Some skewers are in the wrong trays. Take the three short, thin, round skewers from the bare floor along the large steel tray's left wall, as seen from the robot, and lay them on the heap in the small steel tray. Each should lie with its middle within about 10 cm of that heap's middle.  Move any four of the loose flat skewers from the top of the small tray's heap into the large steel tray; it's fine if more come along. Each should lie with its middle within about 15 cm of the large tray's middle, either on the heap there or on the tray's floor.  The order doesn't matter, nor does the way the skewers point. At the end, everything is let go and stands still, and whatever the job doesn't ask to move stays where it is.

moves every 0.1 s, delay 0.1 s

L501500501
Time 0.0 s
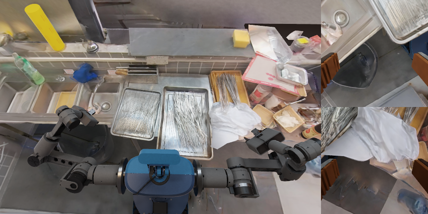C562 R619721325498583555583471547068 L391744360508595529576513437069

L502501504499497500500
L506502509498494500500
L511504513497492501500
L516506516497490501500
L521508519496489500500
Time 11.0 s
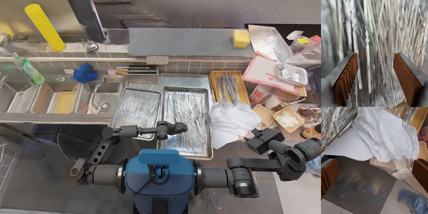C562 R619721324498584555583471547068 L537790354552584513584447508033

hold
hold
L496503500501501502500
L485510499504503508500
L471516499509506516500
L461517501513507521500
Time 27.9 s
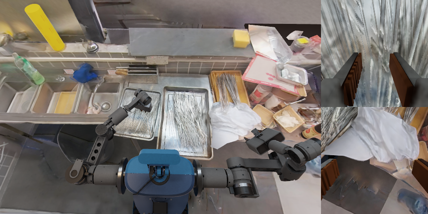C562 R619721324498584555583471547068 L464794398501600507594501467026

L506500497
L502500499
hold
hold
hold
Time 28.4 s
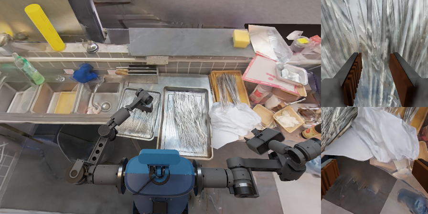C562 R619721324498584555583471547068 L466794397502600505594500466026

hold
L500501500
L500503500
L500503499
L500503499
L500503500
L500502500
L499501500
L499502501
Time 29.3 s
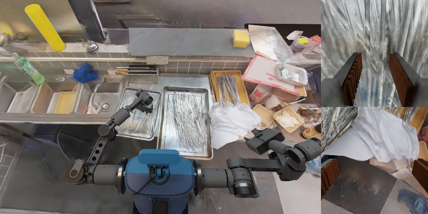C562 R619721324498584555583471547068 L466795396502600505594500466026

L500502501
L500502500
L500503500
L500502500
L500502500
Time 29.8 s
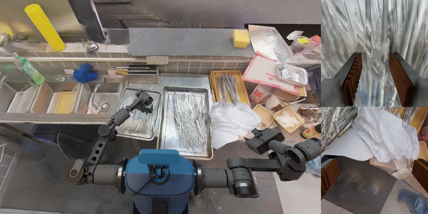C562 R619721324498584555583471547068 L466796397502600505594500466026

L500502501
hold
L500501500
hold
hold
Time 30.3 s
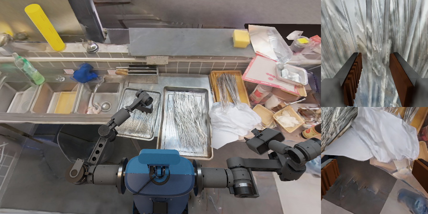C562 R619721324498584555583471547068 L466797397502600505594500466026

hold
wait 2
L500501500500500499475
L499501500500500499475
L499501500500500500495
L500501500500500500495
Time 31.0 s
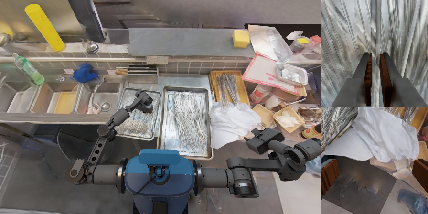C562 R619721324498584555583471547068 L466797397502600505594499466007

L501500500500500500494
hold
hold
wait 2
L503493500500499498494
L511472500499495492494
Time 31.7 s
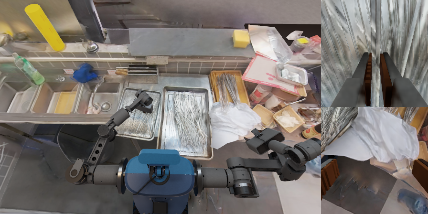C562 R619721324498584555583471547068 L466797397503600505594499466007

L519449497499492486494
L522438491498491484494
L517442488498493486494
L510460490499496491494
L503484496499498497494
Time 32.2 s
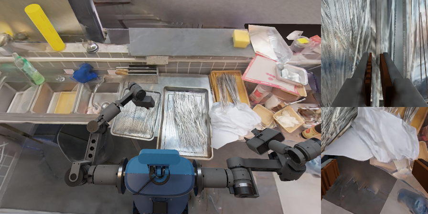C562 R619721324498584555583471547068 L476771392525597503595476479007

L501497499
L500500500
hold
hold
L504503499
L514512498501497499494
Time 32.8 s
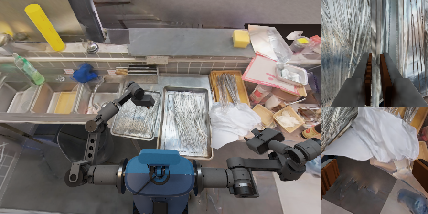C562 R619721324498584555583471547068 L476769392527596503595474481007

L527522496501494499494
L539530492502492498494
L550534486502491496494
L558534479501492494494
L563530471500493492494
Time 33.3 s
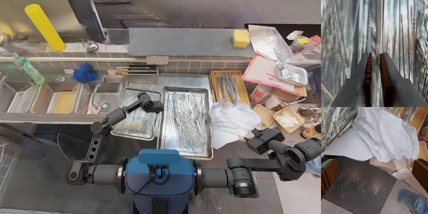C562 R619721324498584555583471547068 L496783387531595509595469495007

L564525465499494490494
L561519462498495489494
L553512463498496490494
L540507469498497492494
L523504480498499495494
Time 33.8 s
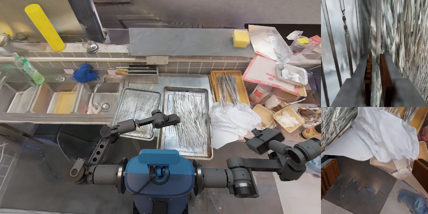C562 R619721324498584555583471547068 L526793368547588511588453508007

L508501493
hold
hold
hold
hold
L500499500500500500518
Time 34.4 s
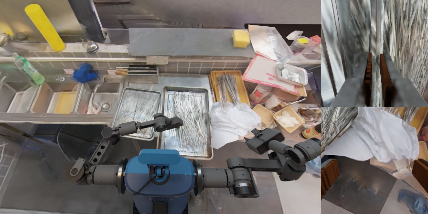C562 R619721324498584555583471547068 L530794364549587510586450508007

L500498500500500500518
L500496500500500500505
L500495500
L500493500
L500492500
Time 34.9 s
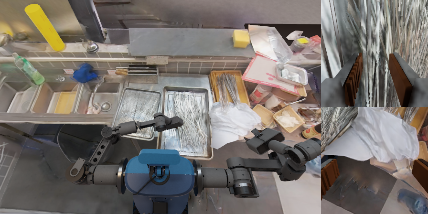C562 R619721324498584555583471547068 L531792364549586510586450509024

L500496500
hold
hold
hold
L497491500501500500500
L489471501504501502500
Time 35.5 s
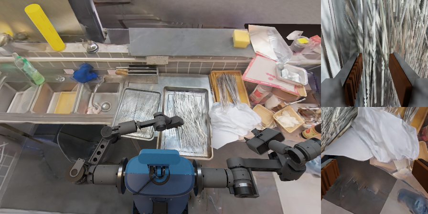C562 R619721324498584555583471547068 L531790364550586510586450508024

L480453499507501505500
L473446496508501506500
L473453494508501506500
L480469495506500504500
L492489497
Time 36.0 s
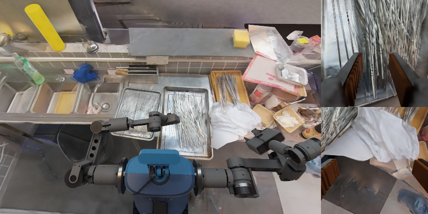C562 R619721324498584555583471547068 L519767362542588520590457501024

L499498500
hold
hold
hold
hold
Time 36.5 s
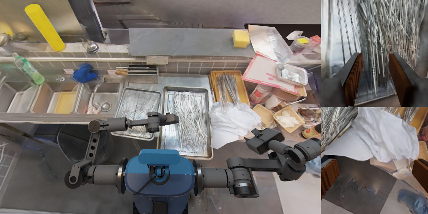C562 R619721324498584555583471547068 L518766361542588521590457500024

hold
hold
hold
hold
hold
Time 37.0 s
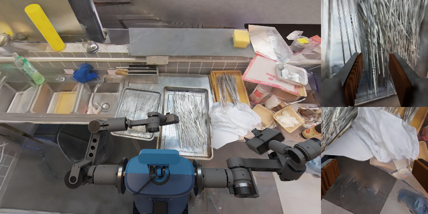C562 R619721324498584555583471547068 L518766361542588521590457500024

hold
hold
hold
hold
hold
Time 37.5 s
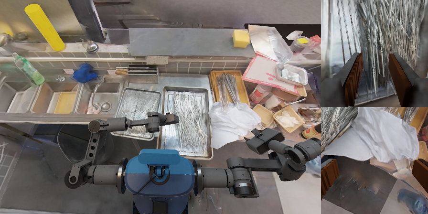C562 R619721324498584555583471547068 L518766361542588521590457500024

done
